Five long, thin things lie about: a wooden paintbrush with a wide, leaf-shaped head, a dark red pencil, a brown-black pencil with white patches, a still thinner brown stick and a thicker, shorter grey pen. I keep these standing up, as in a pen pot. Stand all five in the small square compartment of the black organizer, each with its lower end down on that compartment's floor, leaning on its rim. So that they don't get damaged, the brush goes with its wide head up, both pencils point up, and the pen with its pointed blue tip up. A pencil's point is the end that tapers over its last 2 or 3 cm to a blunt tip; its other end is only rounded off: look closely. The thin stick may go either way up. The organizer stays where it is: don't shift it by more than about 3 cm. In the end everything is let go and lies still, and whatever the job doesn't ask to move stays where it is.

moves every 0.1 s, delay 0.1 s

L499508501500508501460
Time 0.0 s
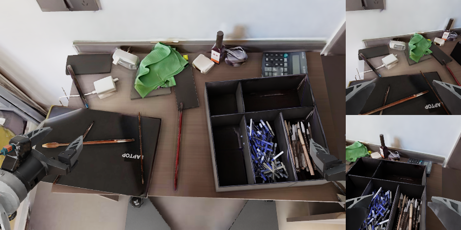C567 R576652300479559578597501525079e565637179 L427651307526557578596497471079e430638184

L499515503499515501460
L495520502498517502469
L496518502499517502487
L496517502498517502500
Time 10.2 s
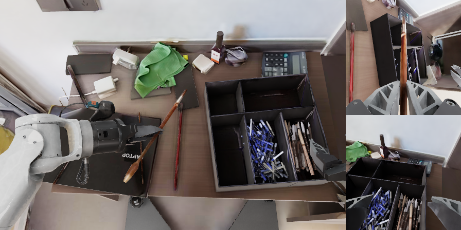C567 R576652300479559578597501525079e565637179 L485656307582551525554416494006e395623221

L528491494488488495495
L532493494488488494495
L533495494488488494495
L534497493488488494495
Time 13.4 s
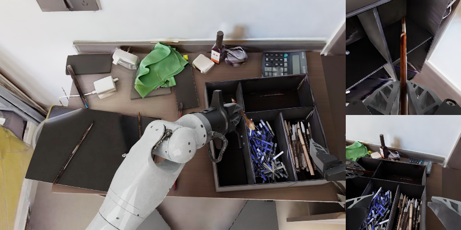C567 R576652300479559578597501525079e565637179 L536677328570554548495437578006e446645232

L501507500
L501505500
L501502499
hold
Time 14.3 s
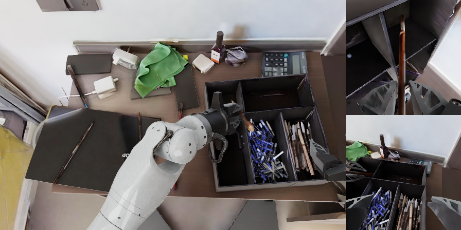C567 R576652300479559578597501525079e565637179 L536679328570554547495437578023e446645232

L500500500500500500507
hold
hold
hold
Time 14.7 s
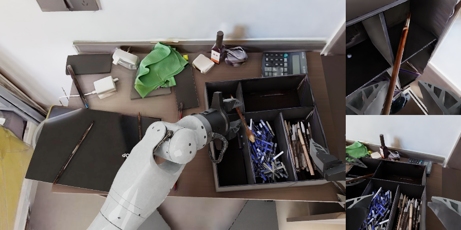C567 R576652300479559578597501525079e565637179 L536679328570554547495437578039e445645231

L488487492
L476475483
L466479487503500505500
L464489491504500509500
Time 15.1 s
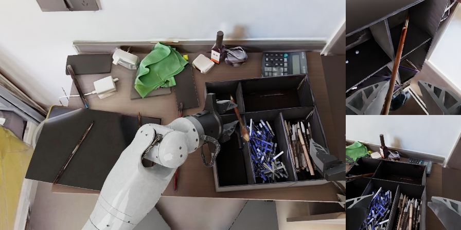C567 R576652300479559578597501525079e565637179 L530674325569555547497437577039e441645228

L464493493504500510500
L478495496503500506500
L477501499503500506500e491499493
L469507499503501509500e487498493
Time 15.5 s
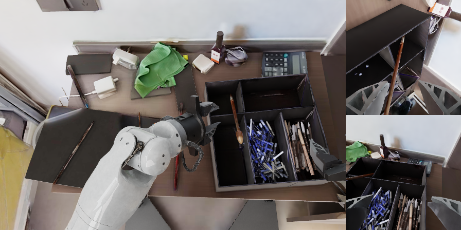C567 R576652300479559578597501525079e565637179 L518672323563559550504433574039e432644225

L463508500503501511500
L476504500502500507500
L476504500501501508495
L469507499501503511495
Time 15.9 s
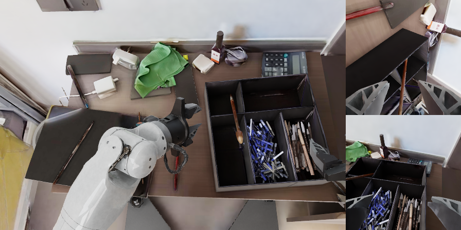C567 R576652300479559578597501525079e565637179 L506675323556565552514431571038e426643224

L463506501503504512500
L463506501503505513500
L463507501501506514500
L470504501501505511500e488494502
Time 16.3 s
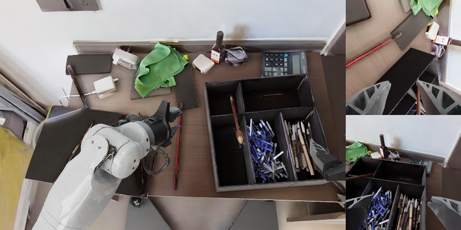C567 R576652300479559578597501525079e565637179 L492678323547573550531433568035e418639224

L470504502501507511500e488493502
L466507500501510513500
L472504502501506510500
L473505501500508510500
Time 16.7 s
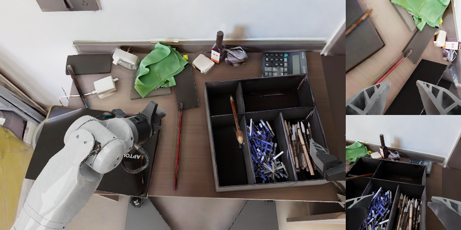C567 R576652300479559578597501525079e565637179 L480680323540579547549438562035e411635226

L469507500500512512500
L463507502501513514500
L466507501500514513500
L468507501500515512500
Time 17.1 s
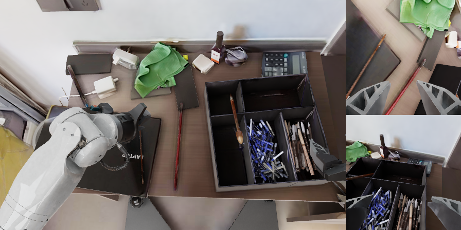C567 R576652300479559578597501525079e565637179 L468683324534584542569448551035e405630229

L468506501501515512500
L469506501501516511500
L470506501501516511500e491490503
L469506501501516511500e491490503
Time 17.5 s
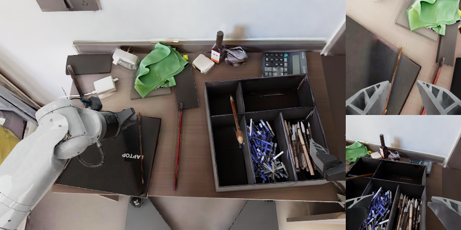C567 R576652300479559578597501525079e565637179 L456686324529589536586460531035e399624231

L471506501501516510500
L469506501502516510500
L471506500502516509500
L470506500501516509500
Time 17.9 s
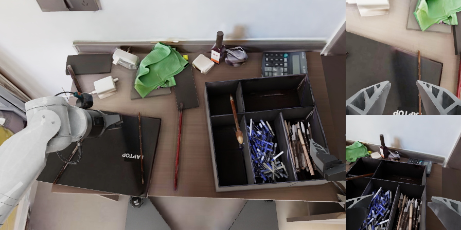C567 R576652300479559578597501525079e565637179 L444688324524592532596472507035e395619233

L470506500502516509500e484475507
L469506500502516509500e482471507
L467507499502517510500
L470508499502516509500
